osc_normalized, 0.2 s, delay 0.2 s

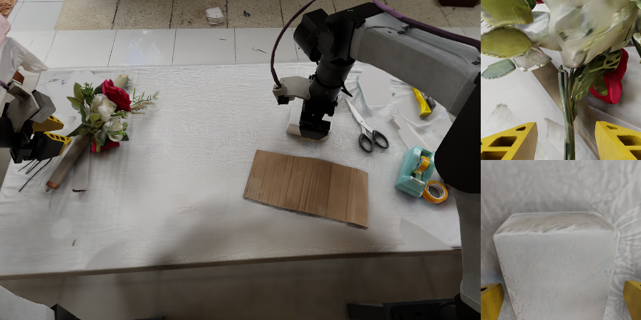R 432 -127 34, 1 0 -100, 96 -29 1, 88. L 400 428 50, 40 -58 -71, -84 -54 -2, 42. Camera 71 76 556, 44 -5 -90, -6 -100 3

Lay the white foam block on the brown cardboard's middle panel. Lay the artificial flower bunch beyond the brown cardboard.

[0.000, 0.001, 0.002, 0.000, 0.000, 0.000, -0.85, 0.000, -0.001, 0.002, 0.000, 0.000, 0.000, 0.11]
